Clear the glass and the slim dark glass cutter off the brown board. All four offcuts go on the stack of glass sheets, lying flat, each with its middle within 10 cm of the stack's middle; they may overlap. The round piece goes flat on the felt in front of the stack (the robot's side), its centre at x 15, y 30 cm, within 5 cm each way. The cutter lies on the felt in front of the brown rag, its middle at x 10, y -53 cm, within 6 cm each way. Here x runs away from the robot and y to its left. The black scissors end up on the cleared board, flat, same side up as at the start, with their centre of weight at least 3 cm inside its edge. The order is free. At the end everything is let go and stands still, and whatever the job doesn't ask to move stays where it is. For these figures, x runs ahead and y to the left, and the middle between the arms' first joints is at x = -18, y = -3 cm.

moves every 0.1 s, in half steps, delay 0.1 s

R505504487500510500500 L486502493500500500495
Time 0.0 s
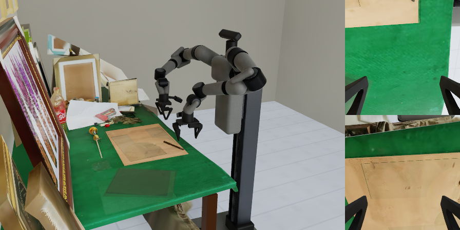C519 R487672733499600501532502405089e520595806 L518671649499600501595501532089e585585613

R513508471499520497500 L470504483500498500495
R525514441499536497485 L437506467498496499480
R540520419497552497485 L416510461499496497484
R548524401495562496478e477560464 L397510457500496500473e433524510
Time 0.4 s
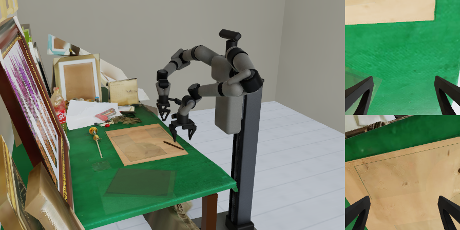C519 R487673725497600502510502401078e518599805 L509672645499600500594501534071e581587613

R546526395497566497487e468572446 L389510454500496500482e429526515
R538520388498566499480 L407504462501494498481
R532514382496568501487 L428504474500496500492
R546528385494566498480e465582390 L456506486501500498491
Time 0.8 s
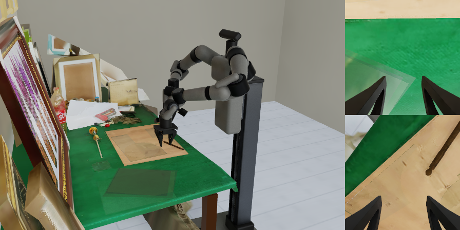C519 R493678706497600502461501408050e513614794 L489674636499600499593501537041e569592615

R547542394495566496487e468560376 L471504485
R526538420498538499492 L487502493
R512532438495514502500 L496500494
R512536472
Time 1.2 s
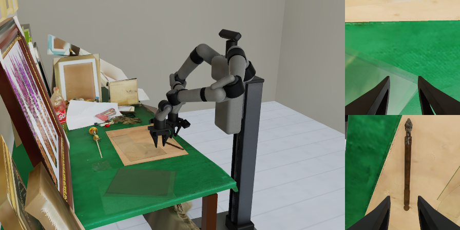C519 R500686688499600500430499429033e508627774 L484674635499600500593501536034e565594617

R515536486e491492478 L502502494
R512520491e488482487 L501502496
R501502496 L499500496
R496494492 L501500496
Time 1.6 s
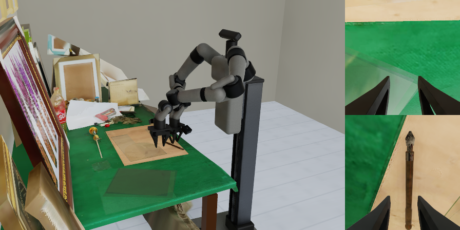C519 R503692687501600501429502429033e508627771 L484674635499600500593501536034e565594617

R499498496
R499500496
R499498496
hold
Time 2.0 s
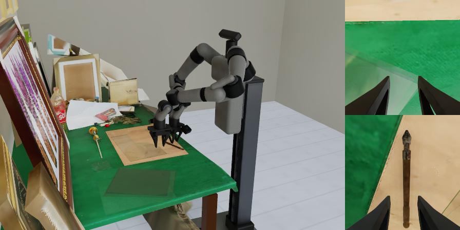C519 R502692686500600501429501429033e507627771 L484674634500600500593501537034e565594617

hold
R499502497
R499506497
R498510499
R497514501e489482494
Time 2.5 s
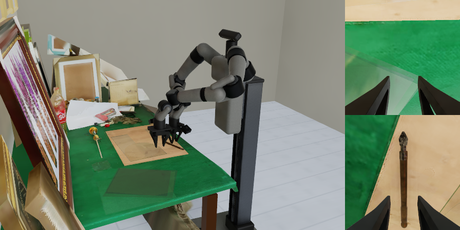C519 R502692685499600500429499429033e507627770 L484674634500600500593501537034e565594617

R497514503e487478493
R496510505
R499512502
R505516504
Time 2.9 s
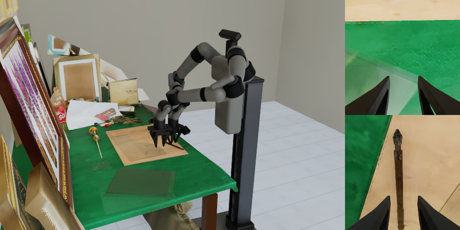C519 R500693685499600499429498430033e506624769 L484674634500600500593501537034e565594617

R505516504e496494494
R506514502e496490494
R504514506
R501508503
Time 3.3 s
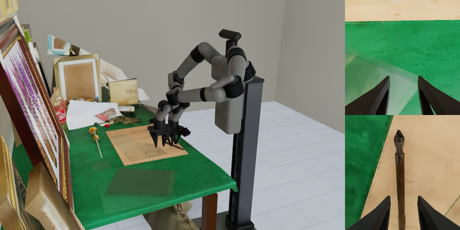C519 R500695685499600499429499430033e506624769 L484674634500600500593501537034e565594617

R505512504
R505514504
R505516504
R507514505
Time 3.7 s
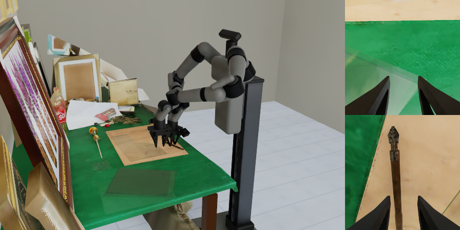C519 R499696685498600499429498430033e506624768 L484674634500600500593501537034e565594617

R509516503
R508516503
R508516503
R507514505e499498497
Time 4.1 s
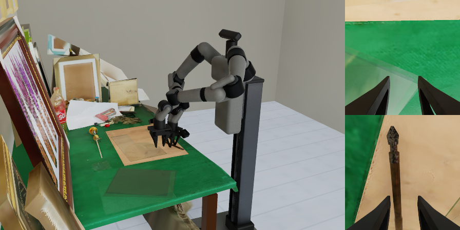C519 R499698685499600499429499430033e506624768 L484674634500600500593501537034e565594617

R507514505e499498497
R500500500500500500500
R500500500
hold
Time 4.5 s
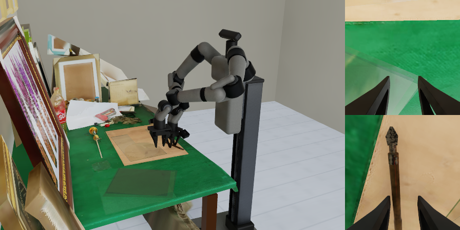C519 R499698685499600499429498430033e506624768 L484674634500600500593501537034e565594617

R504504501
R504502499501500498467
R504500501501500498467
R506502502501500498482
R503502503500500500491
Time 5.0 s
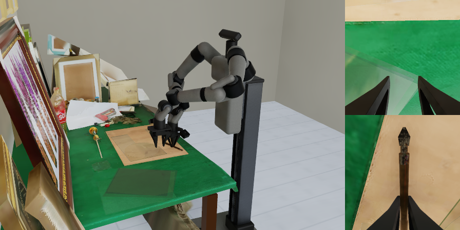C519 R500698684499600499429498430009e506624768 L484674634500600500593501537034e565594617

R501502504500500500491
R501502504501500498491
R503502503
R506502502
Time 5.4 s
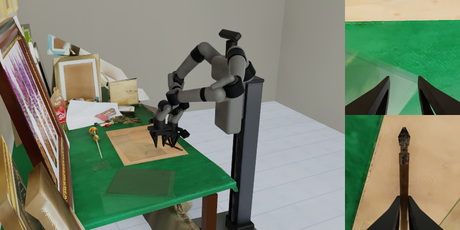C519 R500698684499600498429498430010e506624768 L484674634500600500593501537034e565594617

R504502501
hold
R501494503
R501486503
R498470506 L503502514
R494454511 L508504526
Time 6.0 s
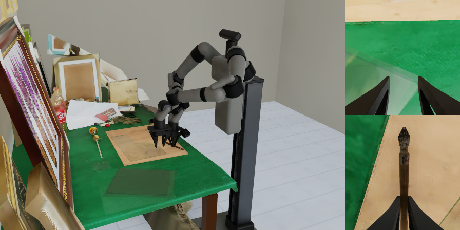C519 R501695684500600498429498429010e505622770 L484674635500600500593501537034e565594617

R479448554501504503491 L513510558
R466448594501506503491 L520516581
R449472635504510501491 L524520611503502499500
R445492648504512501491 L527522620
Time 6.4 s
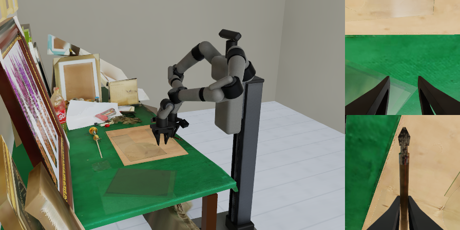C519 R496686699500600498428498431009e508612783 L487675647500600499592501538034e562597619

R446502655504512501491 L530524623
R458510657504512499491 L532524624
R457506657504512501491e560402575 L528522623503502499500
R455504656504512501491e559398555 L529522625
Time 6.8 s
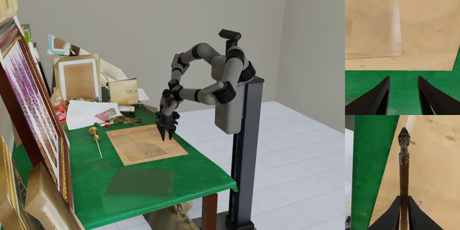C519 R488686724500600498424499435009e517600801 L493679667501600499592500539034e555603623

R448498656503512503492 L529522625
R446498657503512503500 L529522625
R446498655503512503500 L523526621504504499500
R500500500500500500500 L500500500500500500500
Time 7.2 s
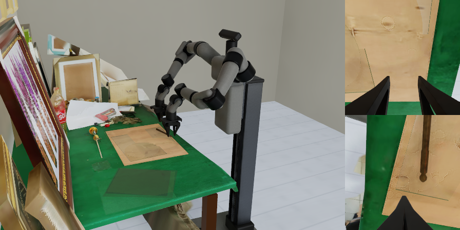C519 R479686753500600499420499440000e527584809 L499684690501600501592499538034e546613632

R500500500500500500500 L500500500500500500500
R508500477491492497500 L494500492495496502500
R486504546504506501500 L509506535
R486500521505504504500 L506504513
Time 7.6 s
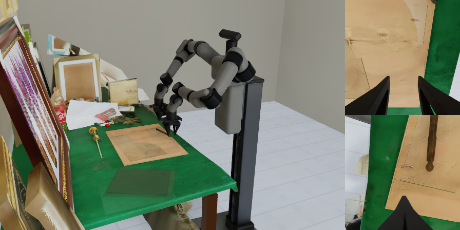C519 R479686757501600498420500441000e528582809 L498684692501600500592499539034e544613635

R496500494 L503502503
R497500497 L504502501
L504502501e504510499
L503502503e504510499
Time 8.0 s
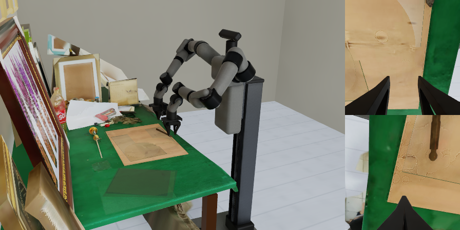C519 R478686758500600500419499441000e529581809 L498684693501600500592499538034e543613635

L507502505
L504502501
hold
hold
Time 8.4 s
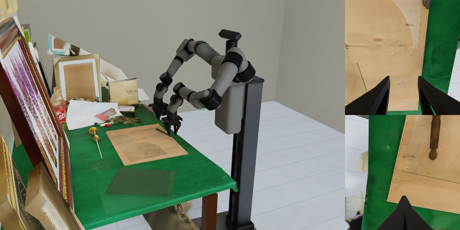C519 R478686758499600500419499441000e529581809 L499685694501600501593498538034e544614635

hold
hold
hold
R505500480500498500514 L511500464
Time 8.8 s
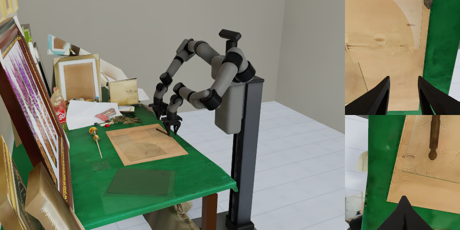C519 R478686758499600500419499441000e528582809 L499685693501600501593499538034e545614635

R511502464500498500508 L521500429
R528506421499494497522 L522502408
R538508395501492496515 L518500413
R543516392499492496519 L511498440
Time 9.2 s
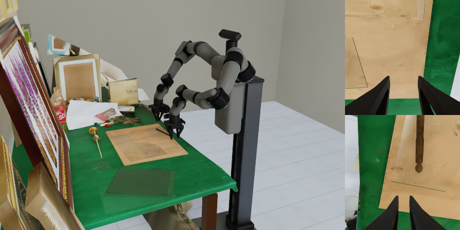C519 R480686745497600501420498440021e524587807 L503685680501600501592498538034e552610627

R537522409498492495511 L509498457
R526526450499496496506 L503498480
R520526473e480518478 L499498496e499482497
R512518496e488504485 Le496484501
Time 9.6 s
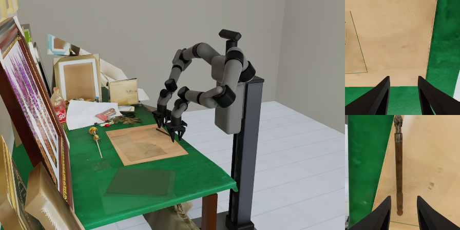C519 R486691732500600499422499437031e519596803 L505685675502600501592497538034e556606623

L492498493
R491494497 L489498494
R497496497 L491498495
L493498495
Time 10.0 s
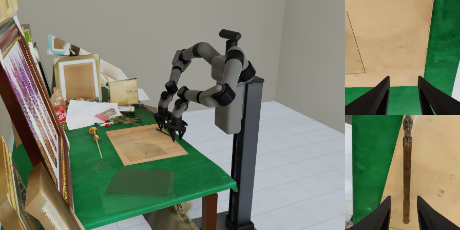C519 R486692733500600500422500437031e518596802 L505685675502600501592497538034e556605623

L496498499
hold
hold
R499504502
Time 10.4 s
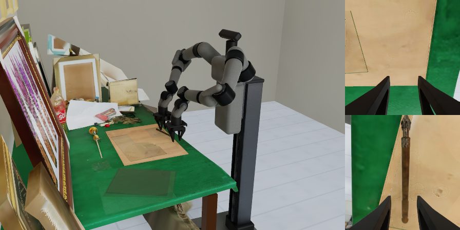C519 R486692732500600500422500437031e518596802 L505685674502600500592498538034e556605623

R499508504
R499510504
R497512503
R497512501503500499500
R500510500
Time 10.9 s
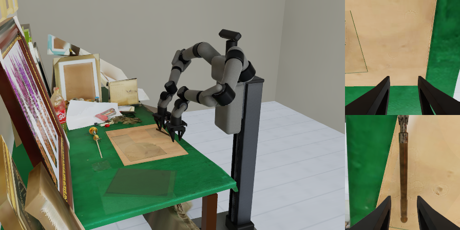C519 R484693733499600500422499438031e518596802 L505685674502600500592498538034e556605623

R502510501
R500512506
R500514506
R499514504
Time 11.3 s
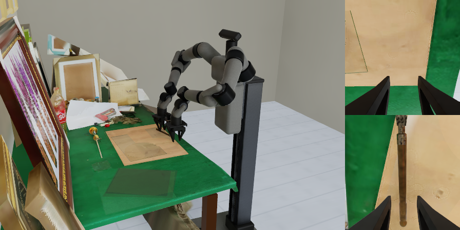C519 R484694733500600501422500438031e517598801 L505685674502600500592498538034e556605623

R500512500
R500512500e496498494
R500510500e496498494
R504508501
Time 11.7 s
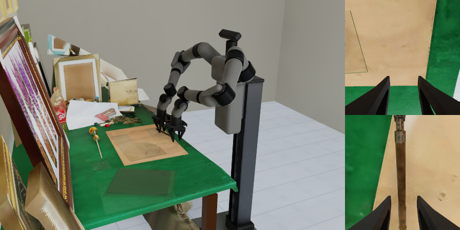C519 R484696733500600501422500438031e517599801 L505685674502600500592498538034e556605623

R503508499
R502510501
R504512501
R504512501
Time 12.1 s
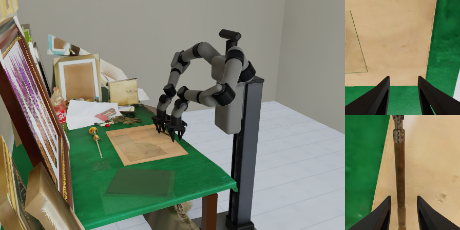C519 R483697733499600501421500438031e516599800 L505685674502600500592498538034e556605623

R506514502
R506514502
R500500500
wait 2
R504504501
R504502501500500500468
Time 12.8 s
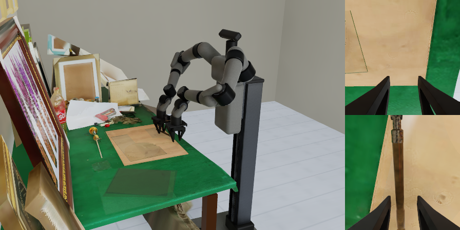C519 R483697733499600501422500438031e516599800 L505685674502600500592498538034e556605623

R502500501500500500468
R502500501500500500482
R502500501500500500491
R502500501500500500491
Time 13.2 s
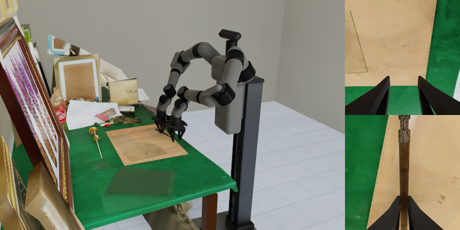C519 R483697733499600501422500438009e516599800 L505685674502600500592498538034e556605623

R501500503500500500491
R501494503
R501486503
R501468504 L498500512
R497454509 L496500524
R484446552502504501491 L496500547
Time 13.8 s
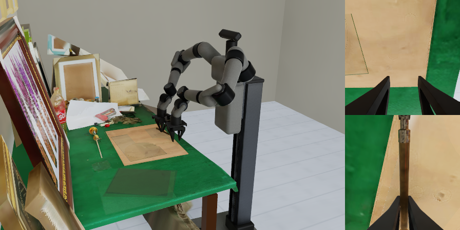C519 R484693733500600500422500437009e519594802 L504685677501600501593499537034e554606625

R472444590502506501491 L495504562
R456464633503510503491 L492506588
R451484648501512503491 L489506602e442544566
R454498658502512501491 L487512602e443534569
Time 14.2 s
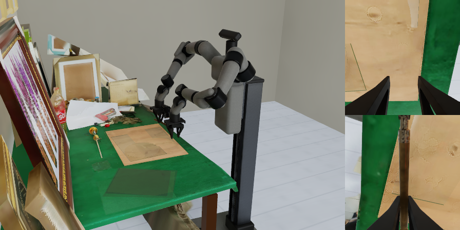C519 R478686754500600500420500440010e526583807 L502686691501600500593499538034e546612633

R457500655502512501491 L485518588503502499500
R463502650502512501491 L487522561
R462502648502510501491 L491522543
R462502648501510503491 L496520528
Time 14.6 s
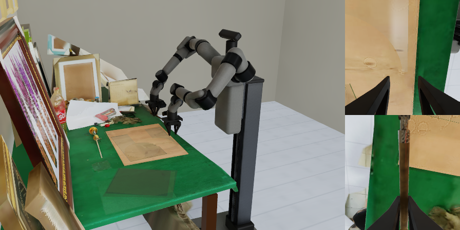C519 R471687780500600501417501444010e531577810 L499689704501600501593498537034e538617643

R461504645499510502491 L496516518
R471528615500510500491 L499510510
R479550582500508500491 L501506503
R495560526 L503504499e496486501
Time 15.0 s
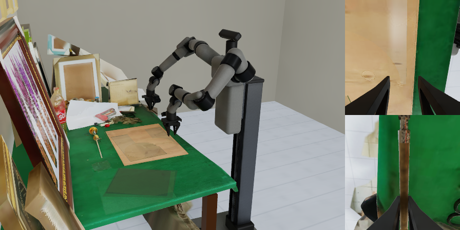C519 R463689809499600503413500451010e530579810 L498691707502600502593497538034e537619646

R500554500 L503504499e494482500
R498532495
R494518500 L496498499
R494508500499500502521
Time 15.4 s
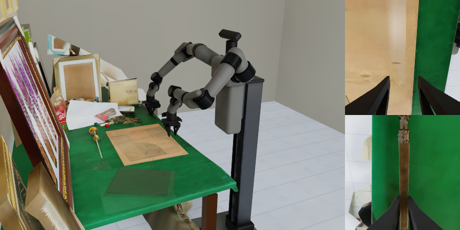C519 R464698809501600500413501451010e526586810 L499691707502600501593498538034e536617646

R494502504501500503521
R495498502501500503517
R496498499
hold
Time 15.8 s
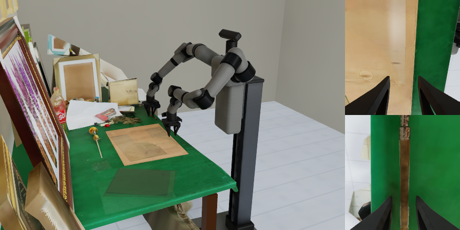C519 R463699811500600501413501451028e526587810 L499691707502600501593497538034e536617646

hold
hold
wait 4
R500484500 L494512500
R500468500 L489522500
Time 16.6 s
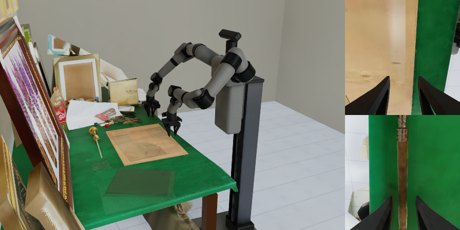C519 R463699810500600500413500451028e526586810 L499692707502600501593498538034e536617647

R497432486500500500509 L491524501500502500500
R496404475501502498509 L494520506e493490508
R488410432501506498513 L497514503
R484430403502510501509 L496508501499500502500
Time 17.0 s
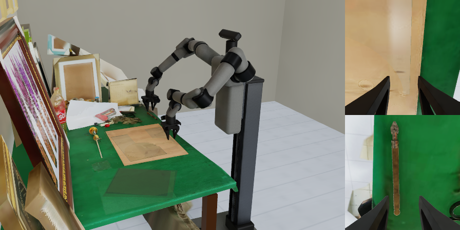C519 R462685805499600501413500451037e529579810 L498697707503600501593497537034e535616648

R490456386499510497511 L499506502
R492466387497508497508 L504508499
R496478418499506497507 L507508498e495482502
R498482440 L507508498501500498500e492478504
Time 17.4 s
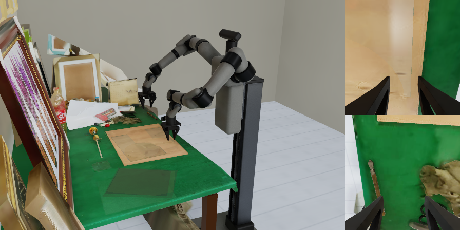C519 R458676785498600501410499457050e530575809 L498698707501600501593498537034e535616648

R503494474 L506506494
R505500491 L508508494499500496500
R507502498 L508508494
R506502500 L508506494
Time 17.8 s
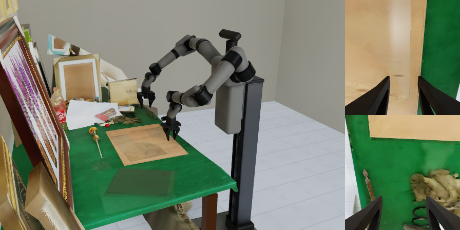C519 R458674779498600501410498457052e530576809 L498698707502600502593498536034e534613648

R506502500 L508506494
R506502500 L508508494
R505502498 L506506496
L508506494
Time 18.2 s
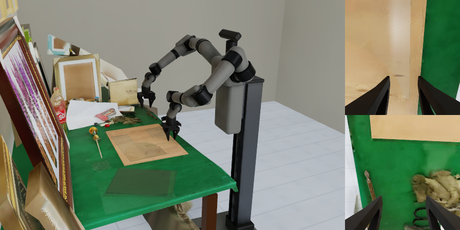C519 R458674779499600501410499457052e530576809 L498698707502600502593498536034e534613648

L508506496
L508506496
L505506498498498499494
L503504499498500499494
L504504499501500498489
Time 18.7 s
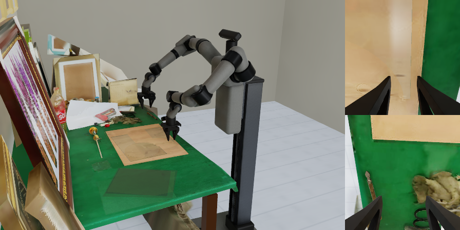C519 R459674779499600501410500457052e530576809 L497698707501600501593499537028e534612648

L506506500501500496493
L509506499499500496488e494484504
L511506498499500496492e494480506
L513506498499500496483
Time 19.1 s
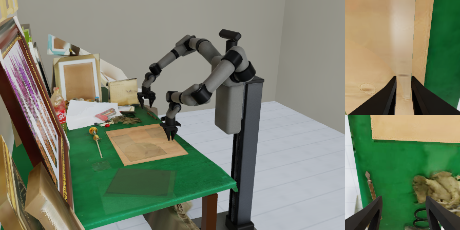C519 R459674779499600501409500457052e530576809 L497698706501600501593499537016e534611649

L514506503501500496487
L514506503501500496489
L514506503501500496489
L514506503501500496489
L512506502
L512506502
L512506502
L515506501
L512506502
L512506502
L512506502
L514506503
L506496500
L501488498501500498490
L500470494
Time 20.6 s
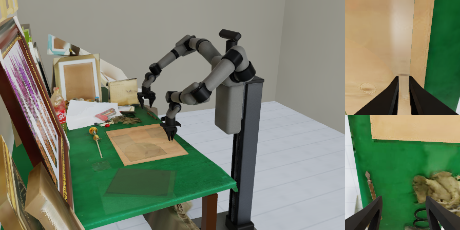C519 R459674779499600501409500458052e530576809 L497698706502600501593498537012e533609649

L498454489
L493448449501490503490e516446461
L486448410501478504490e532440439
R498500482498500499500 L480468367498470506490
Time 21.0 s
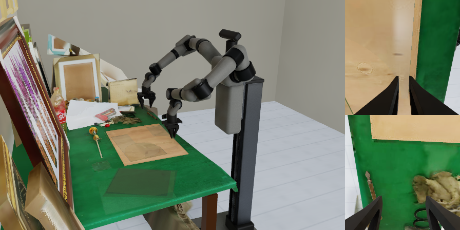C519 R459674779499600501409500458052e529576809 L500692700505600502591495540012e536604644

R495502462496502499500 L484484362499468504490
R489502418492500497505 L487492364499468502490
R484502384491498497505 L486490367501468503490
R479500357489496496507 L484488367501468504490
